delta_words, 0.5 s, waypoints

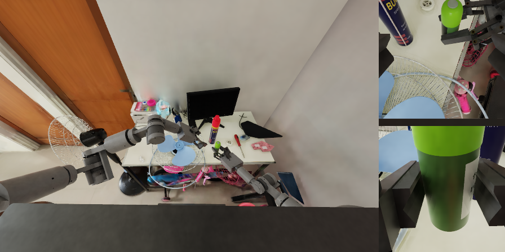R 179 788 463, -42 34 84, 89 0 45, 35. L 70 638 434, 62 75 24, 36 0 -93, 74. Base. Camera 929, -1 76 64, 100 1 0

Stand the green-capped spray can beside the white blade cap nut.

R right 17 down 20 away 27 cw 2 close 35 L down 1 near 1 open 1 B500500499
